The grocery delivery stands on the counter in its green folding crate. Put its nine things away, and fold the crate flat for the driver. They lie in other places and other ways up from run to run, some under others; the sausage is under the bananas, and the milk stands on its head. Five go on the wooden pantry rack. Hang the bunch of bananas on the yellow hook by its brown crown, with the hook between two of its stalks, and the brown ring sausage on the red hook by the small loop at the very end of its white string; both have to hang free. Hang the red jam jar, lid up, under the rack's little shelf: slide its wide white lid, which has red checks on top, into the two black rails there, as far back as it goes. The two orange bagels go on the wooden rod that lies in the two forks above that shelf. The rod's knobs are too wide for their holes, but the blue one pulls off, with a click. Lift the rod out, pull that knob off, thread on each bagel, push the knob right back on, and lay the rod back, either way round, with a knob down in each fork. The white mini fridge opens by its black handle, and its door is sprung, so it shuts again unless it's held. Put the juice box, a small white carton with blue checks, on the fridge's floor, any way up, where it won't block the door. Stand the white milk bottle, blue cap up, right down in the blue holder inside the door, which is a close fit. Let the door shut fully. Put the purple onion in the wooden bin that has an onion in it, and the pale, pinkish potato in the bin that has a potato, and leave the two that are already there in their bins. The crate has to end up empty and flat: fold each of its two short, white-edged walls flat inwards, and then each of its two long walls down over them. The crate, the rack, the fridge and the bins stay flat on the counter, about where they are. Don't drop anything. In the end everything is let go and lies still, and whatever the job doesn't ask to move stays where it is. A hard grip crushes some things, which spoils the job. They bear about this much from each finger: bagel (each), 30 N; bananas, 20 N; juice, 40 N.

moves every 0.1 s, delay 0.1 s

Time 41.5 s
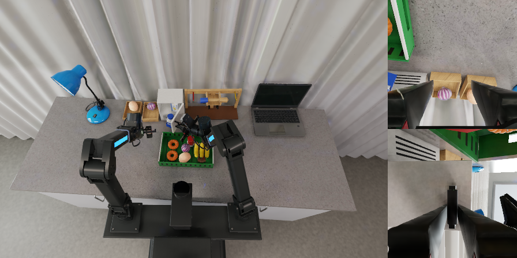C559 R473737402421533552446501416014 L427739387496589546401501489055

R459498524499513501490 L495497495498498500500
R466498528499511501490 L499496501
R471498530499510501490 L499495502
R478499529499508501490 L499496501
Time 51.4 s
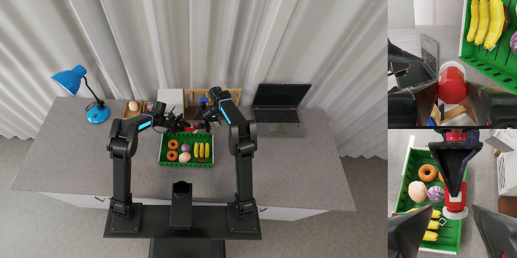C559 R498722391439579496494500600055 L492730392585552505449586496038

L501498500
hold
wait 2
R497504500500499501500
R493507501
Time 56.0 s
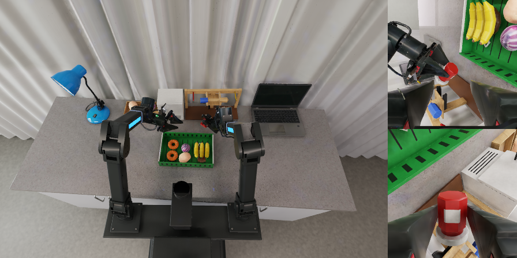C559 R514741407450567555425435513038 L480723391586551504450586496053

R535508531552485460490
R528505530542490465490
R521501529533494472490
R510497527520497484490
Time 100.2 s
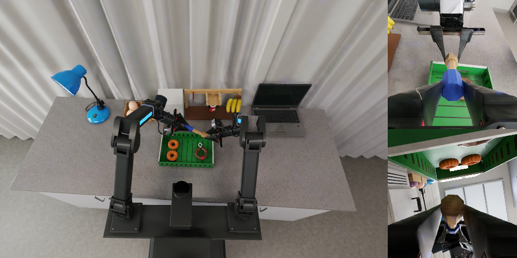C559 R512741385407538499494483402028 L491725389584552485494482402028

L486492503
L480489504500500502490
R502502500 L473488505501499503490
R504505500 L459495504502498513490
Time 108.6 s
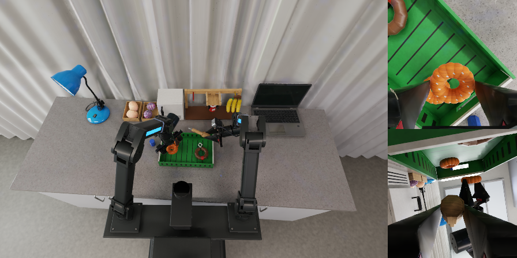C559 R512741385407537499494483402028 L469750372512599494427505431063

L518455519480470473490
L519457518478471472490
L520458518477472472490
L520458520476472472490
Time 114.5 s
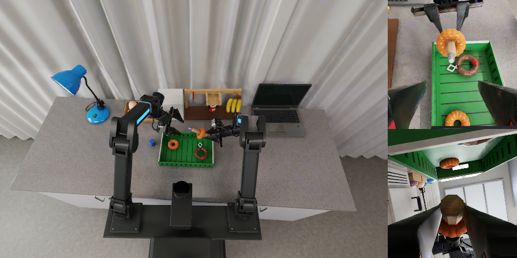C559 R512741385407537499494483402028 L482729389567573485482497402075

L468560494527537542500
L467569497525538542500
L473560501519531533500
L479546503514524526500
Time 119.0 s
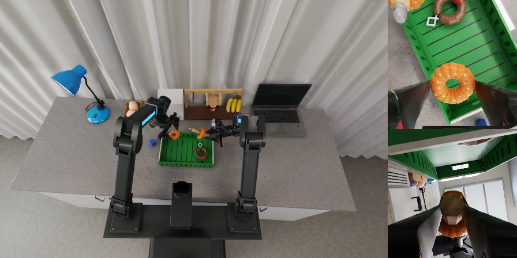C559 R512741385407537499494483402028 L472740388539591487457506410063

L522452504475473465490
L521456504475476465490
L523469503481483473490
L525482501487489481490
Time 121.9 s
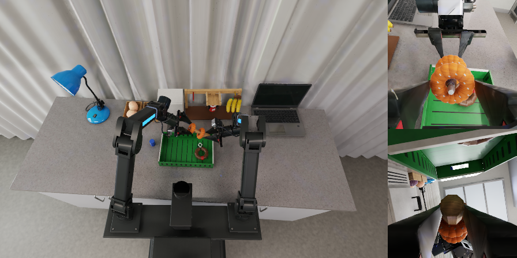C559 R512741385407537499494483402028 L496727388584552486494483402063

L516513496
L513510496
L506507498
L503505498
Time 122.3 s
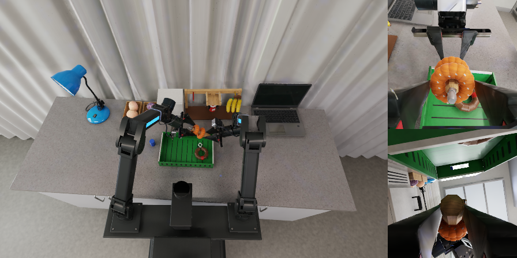C559 R512740385407537499494483402028 L500730387584553486494483402063

L502504498500501500514
L502504499500501500513
L502504499500501500509
L501505499
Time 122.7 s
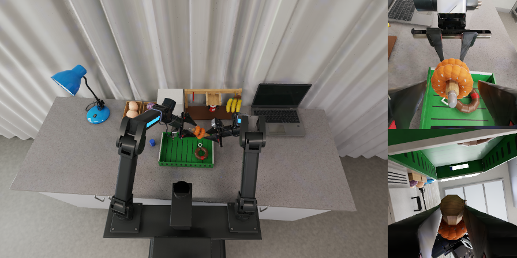C559 R512741385407537499494483402028 L501730387584553486494483402075

L501504499
L500502500
L500501500
hold
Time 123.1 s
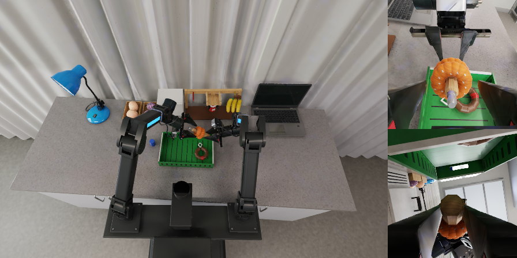C559 R512741385407537499494483402028 L501731387584553485494482402075

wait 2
L496498501
L491495502
L477486505
L465478507
L454482506501499507493
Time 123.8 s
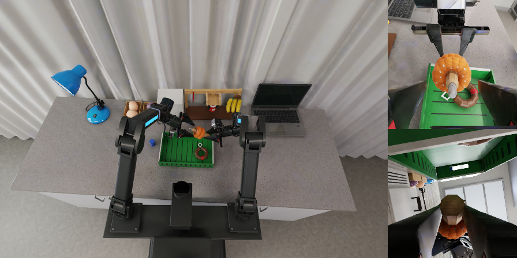C559 R512741385407537499494483402028 L496729388583553485494482402075

L447491504502498513493
L441514500504497526486
L435531498505496535486
L432543497505495540486
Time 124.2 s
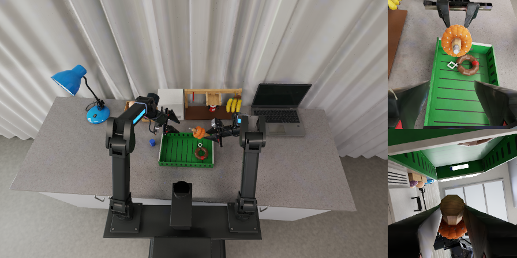C559 R512741385407537499494483402028 L476729390570570490501485401061

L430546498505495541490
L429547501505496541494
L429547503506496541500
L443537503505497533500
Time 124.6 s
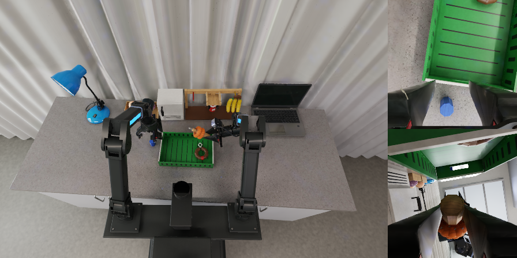C559 R512741385407537499494483402028 L451746388528596497511493401048

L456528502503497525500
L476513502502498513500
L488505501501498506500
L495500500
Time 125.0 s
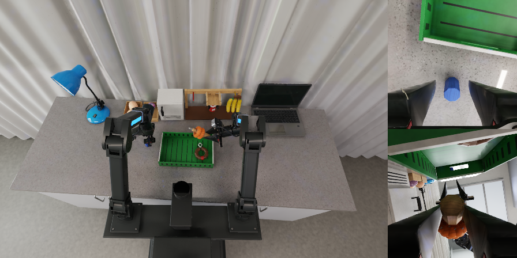C559 R512741385407537499494483402028 L438756388502600500513500401048

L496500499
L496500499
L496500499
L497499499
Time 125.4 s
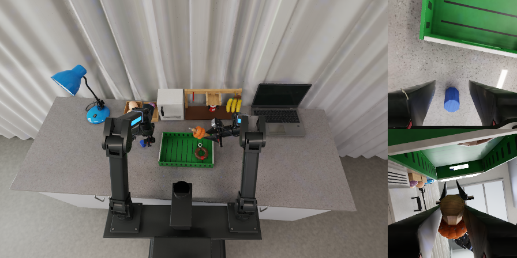C559 R512741385407537499494483402028 L438756388501600500514500401048

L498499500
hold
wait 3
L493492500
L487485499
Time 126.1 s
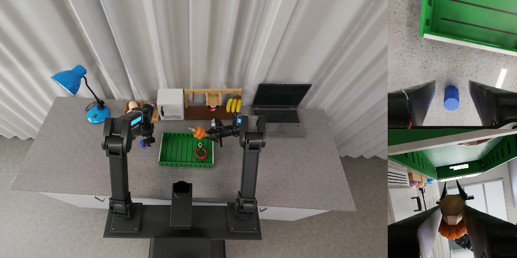C559 R512741385407537499494483402028 L437756388500600500515500401048

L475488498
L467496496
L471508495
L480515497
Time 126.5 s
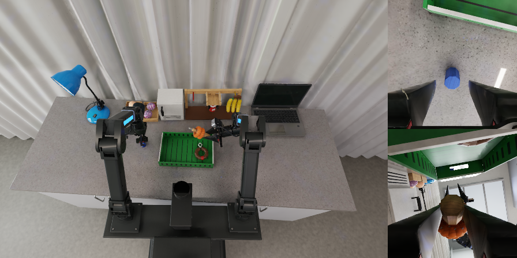C559 R512741385407537499494483402028 L427752387500600500517500401048

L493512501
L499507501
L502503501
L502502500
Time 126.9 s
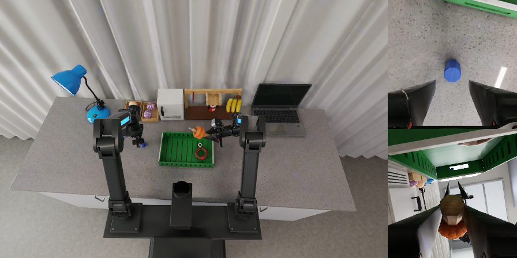C559 R512741385407537499494483402028 L423755387500600500516500401048

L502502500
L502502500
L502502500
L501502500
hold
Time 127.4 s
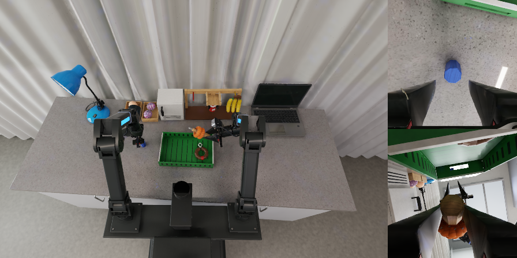C559 R512741385407537499494483402028 L423755387500600500515500401048

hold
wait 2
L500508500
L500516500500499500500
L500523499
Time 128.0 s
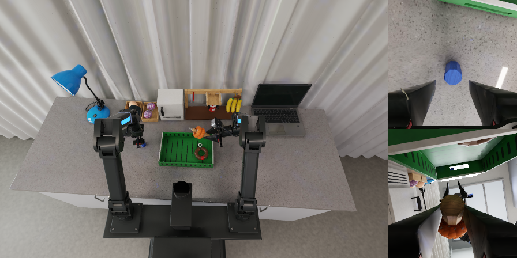C559 R512741385407537499494483402028 L424757387500600500515500401048

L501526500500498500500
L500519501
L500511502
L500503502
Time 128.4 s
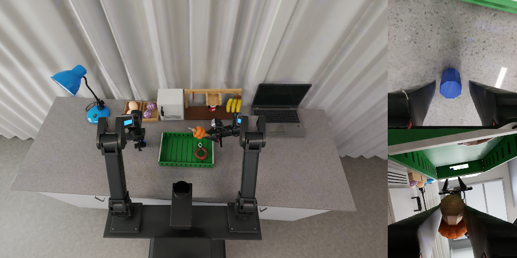C559 R512741385407537499494483402028 L424766386500600499515499401048

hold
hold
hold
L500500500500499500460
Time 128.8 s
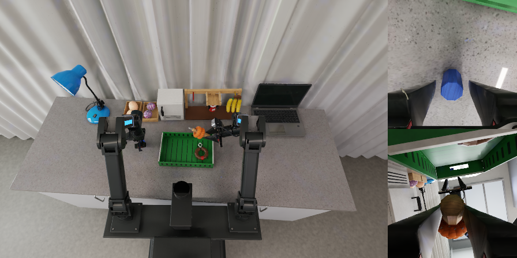C559 R512741385407537499494483402028 L424766387500600500515500401048

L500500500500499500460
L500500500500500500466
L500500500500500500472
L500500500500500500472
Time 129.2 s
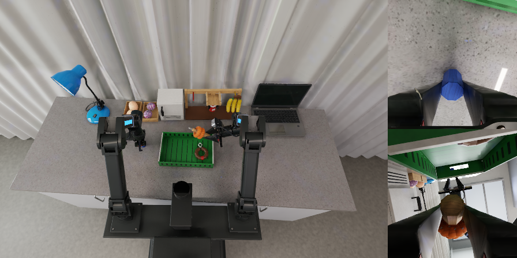C559 R512741385407537499494483402028 L424766387500600500516500401028

L500500500500500500472
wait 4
L500494500
L500489500
L503470500500500499490
L505453502500500498490
L525445502499501487490
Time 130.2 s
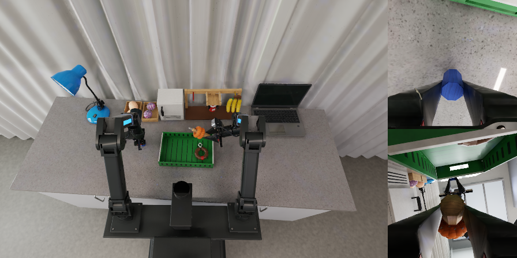C559 R512741385407537499494483402028 L424760387501600500516500401028

L544447500497502477490
L562451498495503468490
L571452499494503463490
L574453499493503462490
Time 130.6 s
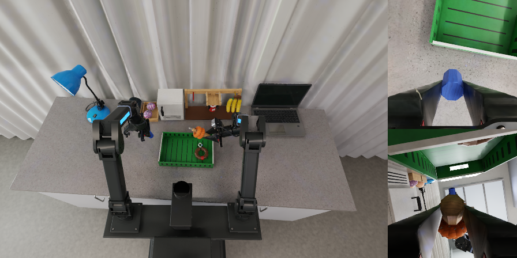C559 R512741385407537499494483402028 L441740389530595498512494401028

L574455499492503461490
L572459499491503462490
L570461500491502463490
L558475498492501472490
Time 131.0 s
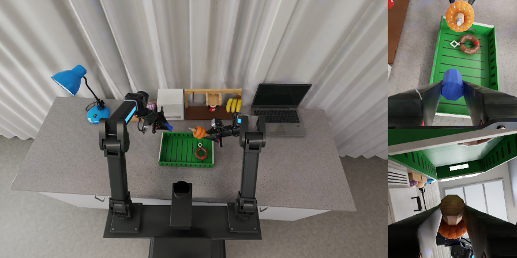C559 R512741385407537499494483402028 L468725391570570490503483402028

L547487497494501481490
L529497499498500491490
L518502499499500496490
L508502500
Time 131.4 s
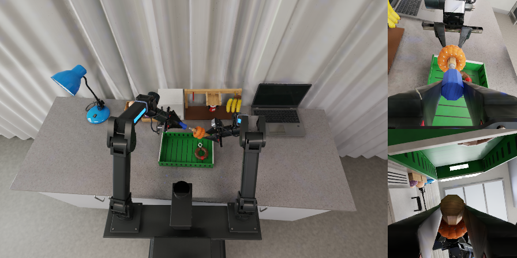C559 R512741385407537499494483402028 L484721390583554485497477403028

L503499501
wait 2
L501498500
L501498500
hold
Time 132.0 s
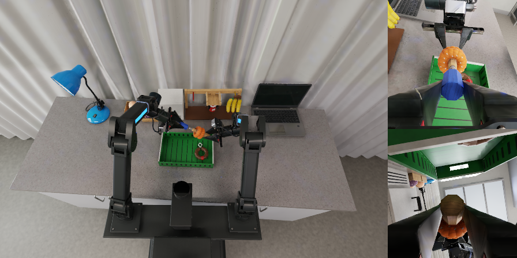C559 R512741385407537499494483402028 L485722390583553485497477403028

hold
hold
hold
hold
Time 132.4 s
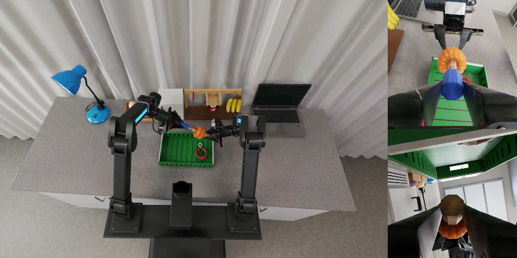C559 R512741385407537499494483402028 L485722390584553485497477403028

hold
L502501499502501499490
L504501499504502499490
L507503499505503499490
L509504498505503499490
L510506497503502499490
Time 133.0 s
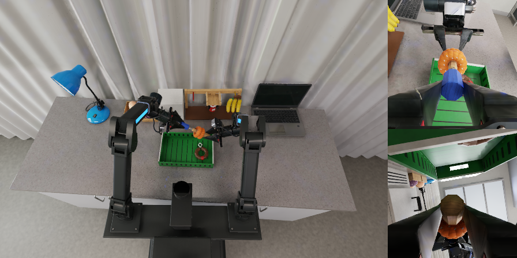C559 R512741385407537499494483402028 L486722390584552485496479402028

L511506498
L512507498
L514509497
L512508498
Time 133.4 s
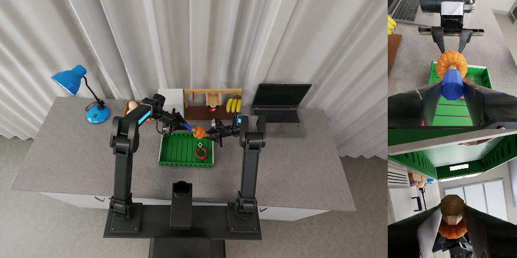C559 R512741385407537499494483402028 L490724389584552485494481402028

L510507498
L505505498
L504503498
R498499499 L502502498
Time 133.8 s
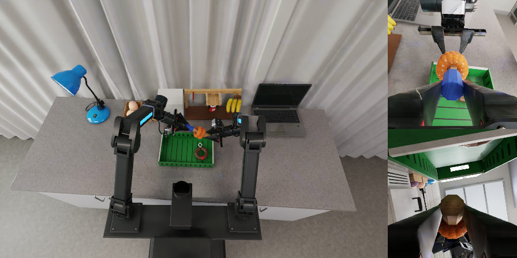C559 R512741385407538499494483402028 L492726389584552486495481402028

R498499499 L501500498
R498499499 L499499499
R499498500 L498499499
hold
hold
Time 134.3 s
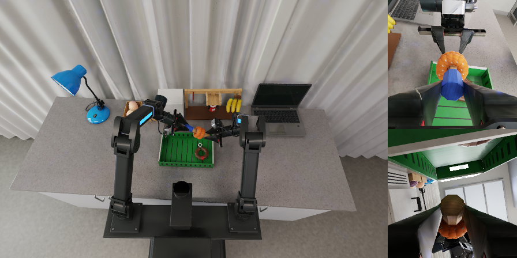C559 R511741385407537499494483402028 L491725389584552485495480402028

hold
hold
L500499500502501500522
L500500500501501500522
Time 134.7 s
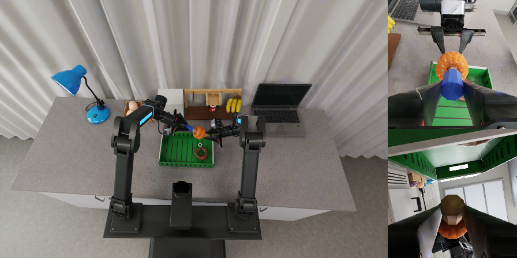C559 R511741385407537499494483402028 L491725389584552485494481402030

L496497501501500500518
L491494502
L477487504501500501500
L465479506503501501500
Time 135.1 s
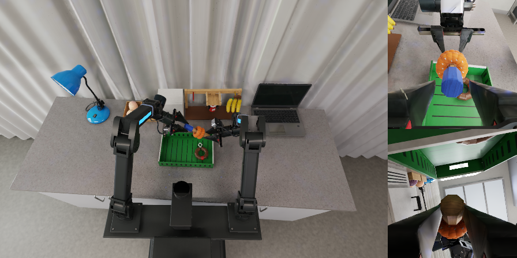C559 R511740385407536499494483402028 L489724389584552485494482402049

R506496507507500496490 L458485501516509504500
R511491514513500493490 L457496495529516508500
R524481529525501485490 L460510490542526513500
R533474539535502480490 L461517488549532515500
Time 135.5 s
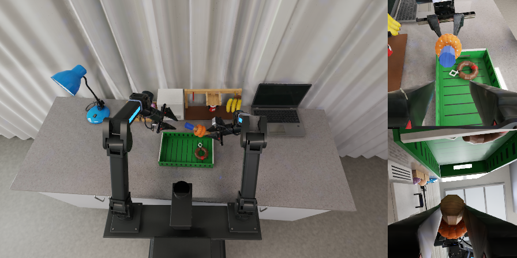C559 R514738388409541503493493400028 L474720389579560488482505402049

R539471547540504476490 L460522490550537517500
R540473550541505474490 L460523492550540519500
R540478550540508474490 L460524493547542521500
R540479550540510474490 L459524494544544523500
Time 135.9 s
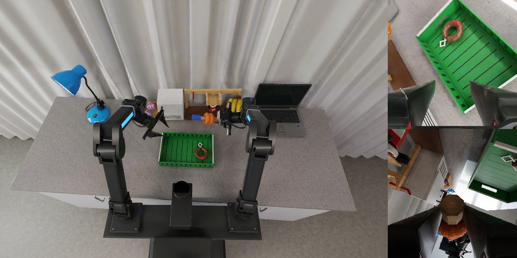C559 R527727404424557532494543410028 L460728383560580497437545436049

R533483550532509480490 L459524495540546525500
R527486550524508485490 L459524495537547527500
R516493545513505492490 L459524496532548528500
R509501542506503496490 L459524497529548530500
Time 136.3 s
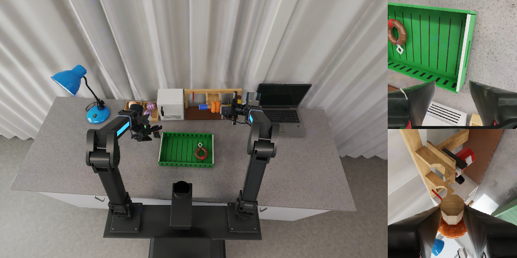C559 R537721422440555558500573431028 L446737378535593509406535503049

R505504531502502498490 L467519499522538525500
R503505521 L476512501516529519500
R501503511 L487504505509516510500
R502502507 L494499505505506504500
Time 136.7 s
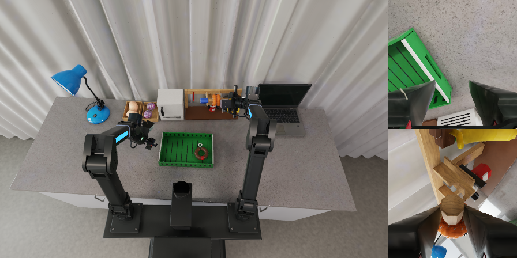C559 R539721431441554560501575433028 L435744375515597519413504549049

R502502505 L498498504503501501500
R502502505 L499498504
R502502504 L499499503
R502502504 L499499503
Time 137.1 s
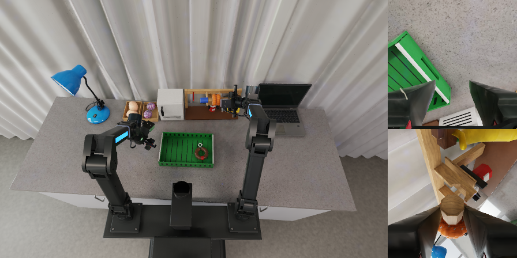C559 R539721432442555560501574433028 L434744376513597521415501552049

R502501504 L499499502
R501500503
hold
hold
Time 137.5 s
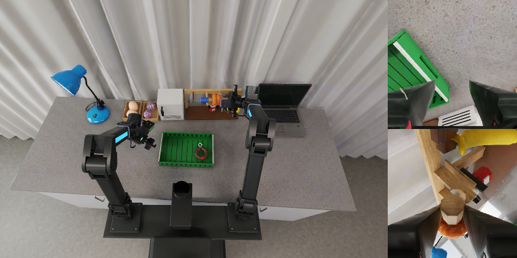C559 R539722433443555561500575433028 L434744377513597522415500552049

hold
hold
R500501502
R500502505
R500504509500499501490
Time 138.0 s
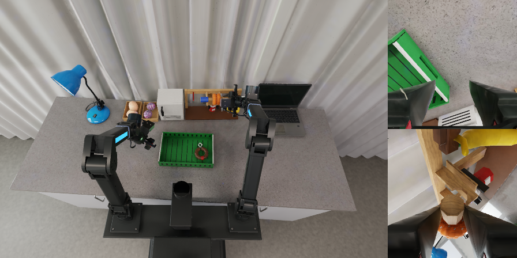C559 R539722434443554561500575434028 L434744377513597522415500552049

R500506511
R499509507499498502490
R498511503498498502490
R498512500
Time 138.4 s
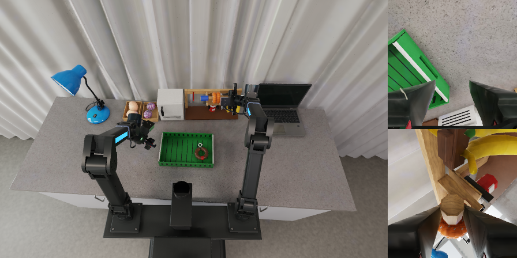C559 R539724438442554561500575434028 L434744377513597522415500552049

R499512499
R499508499
R499506498
R499506498
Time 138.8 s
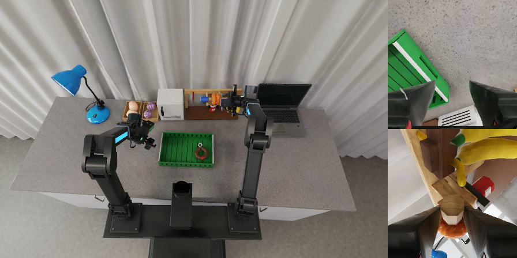C559 R539727438441554560500575433028 L434744377513597522415500552049

R499506498
R499506498500500500518
R499506498499500500518
R499506498499500499515
